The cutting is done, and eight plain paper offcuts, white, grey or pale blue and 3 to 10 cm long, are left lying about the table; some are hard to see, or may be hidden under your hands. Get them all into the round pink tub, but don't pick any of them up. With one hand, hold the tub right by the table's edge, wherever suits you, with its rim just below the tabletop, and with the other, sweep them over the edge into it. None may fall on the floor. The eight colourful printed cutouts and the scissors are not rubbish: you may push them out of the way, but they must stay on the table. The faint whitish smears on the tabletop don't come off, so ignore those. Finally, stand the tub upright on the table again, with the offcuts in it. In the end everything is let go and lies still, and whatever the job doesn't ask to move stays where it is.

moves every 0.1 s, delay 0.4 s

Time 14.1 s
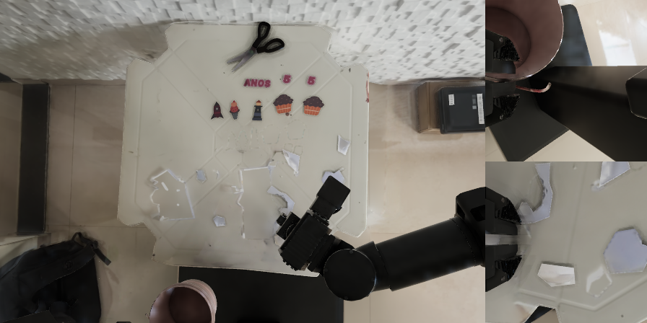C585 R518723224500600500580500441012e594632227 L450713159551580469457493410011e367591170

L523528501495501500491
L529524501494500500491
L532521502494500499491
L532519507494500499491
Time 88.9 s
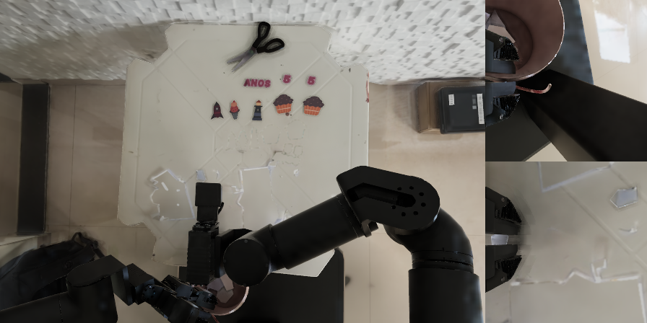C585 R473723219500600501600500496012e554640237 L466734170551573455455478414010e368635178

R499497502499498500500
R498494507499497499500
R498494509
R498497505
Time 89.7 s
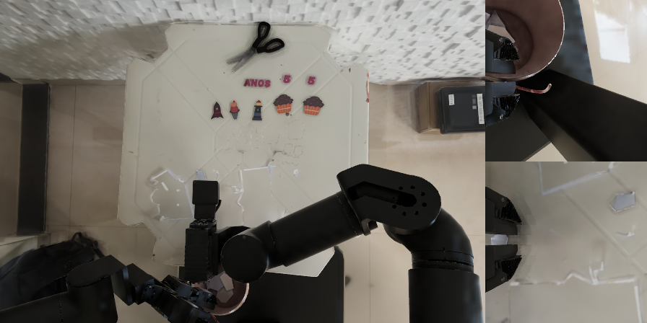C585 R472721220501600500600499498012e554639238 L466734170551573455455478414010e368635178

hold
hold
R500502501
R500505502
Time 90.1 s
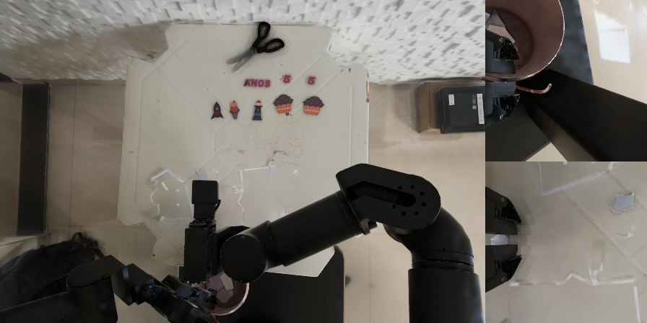C585 R472721220501600500600499498012e553638238 L466734170551573455455478414010e368635178

R501505501
R501503498
R500501494
R500501491
R500500488
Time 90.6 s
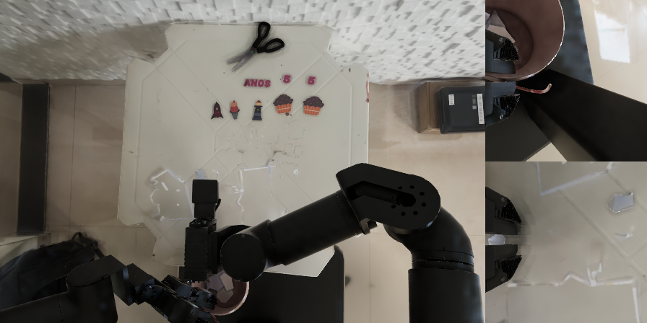C585 R472722220500600500600500498012e553638238 L466734170551573455455478414010e368635178

R500500487e496497501
R499500485e495497501
R500500486
R501501485
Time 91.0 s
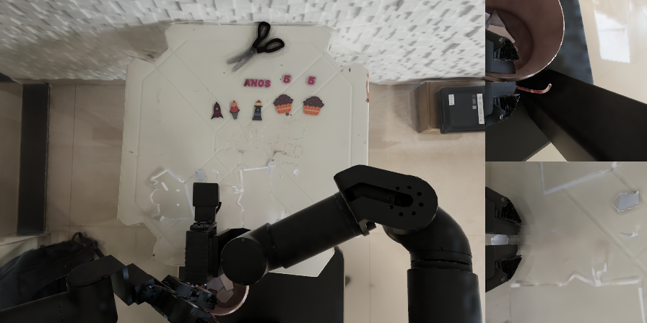C585 R472722218500600500600500498012e552639238 L466734170551573455455478414010e368635178

R501501483
R500500482
R500500482
R500500483
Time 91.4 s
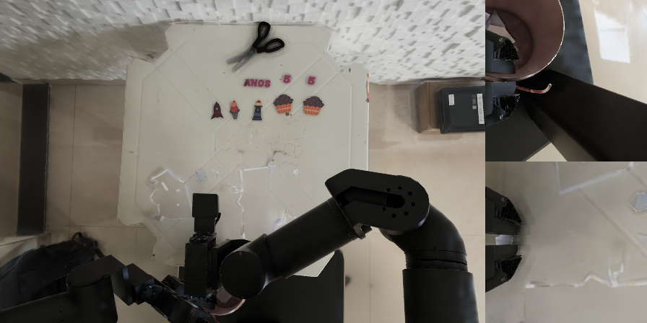C585 R472722212500600501600500498012e550639238 L466734170551573455455478414010e368635178

R501501483e492498500
R501501483e493501499
R501500485
R500500483493500500500
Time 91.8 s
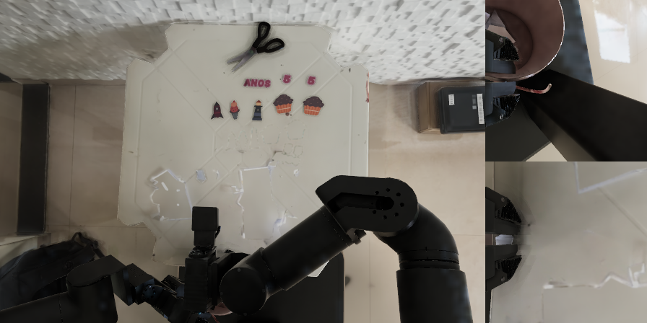C585 R472722205500600500600500498012e547641237 L466734170551573455455478414010e368635178

R500500483487500501500
R499493496492501501500e510497502
R499486503e501489505
R495486518
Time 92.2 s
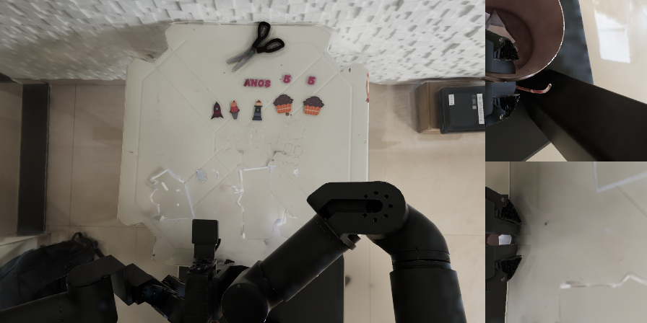C585 R472722199501600497600499499012e547643236 L466734170551573455455478414010e368635178

R493489529
R493491537
R493494538502498500500
R493497539503496500500
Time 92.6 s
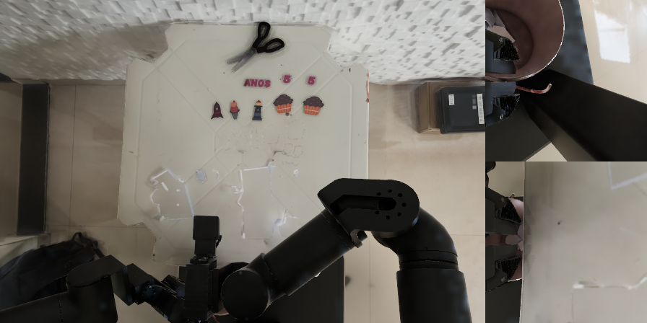C585 R472719199500599489600500499012e550642236 L466734170551573455455478414010e368635178

R493498538503496500500
R492498537503496501500
R492498538503496501500e499496501
R492498536502497500500e497498500
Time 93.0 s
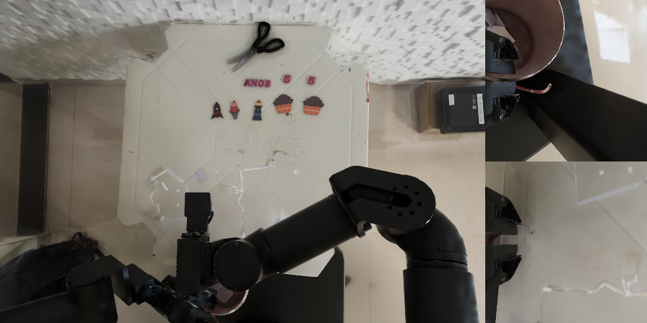C585 R469716213500600491600500503012e551637238 L466734170551573455455478414010e368635178

R492498535502497500500
R492498535502496500500
R493498534502496501500
R495498523
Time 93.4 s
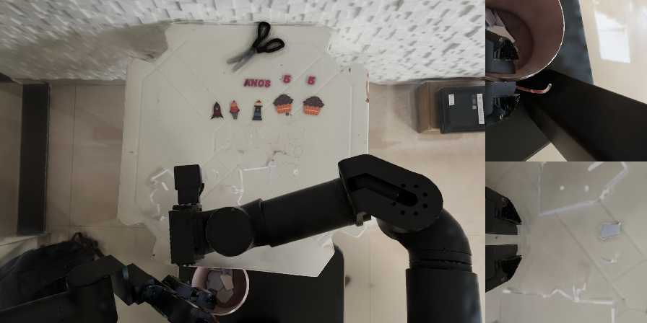C585 R466716228500600495600500509012e550634240 L466734170551573455455478414010e368635178

R496498518502499500500
R495498516
R496499517501498500500e495502499
R497499514e496504499
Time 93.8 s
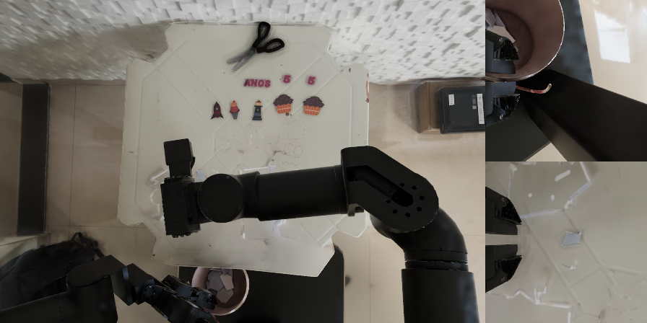C585 R464716240500600497599500514012e547632240 L466734170551573455455478414010e368635178

R497499510500499501500
R497499509
R497499508501499500500
R497500506
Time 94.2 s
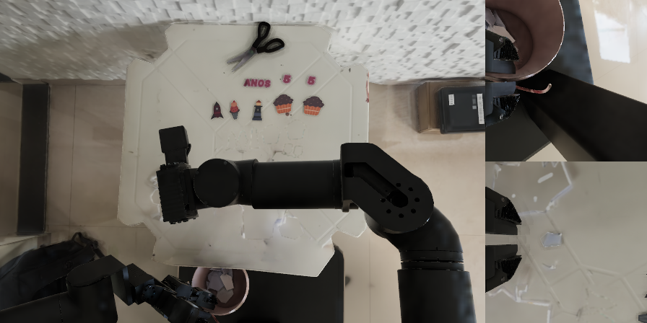C585 R463715246500600499598500518012e546632240 L466734170551573455455478414010e368635178

R495500503
R496499505499500501500
R497499502
hold
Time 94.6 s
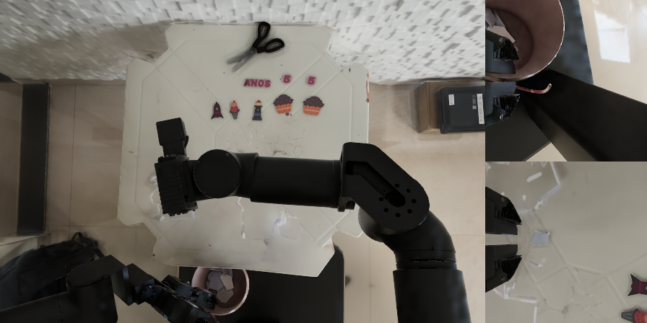C585 R463715249501600500598499519012e545636238 L466734170551573455455478414010e368635178

hold
hold
R498502508506500501500
R496504517511500502500
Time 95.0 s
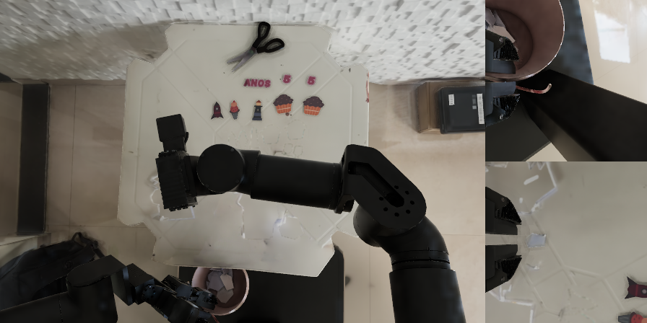C585 R462715251499600500598501519012e545639237 L466734170551573455455478414010e368635178

R497505518513500503500
R498504520513501503500e505488505
R498504517512500502500e502487505
R500503518512500501500
R500504511508500501500
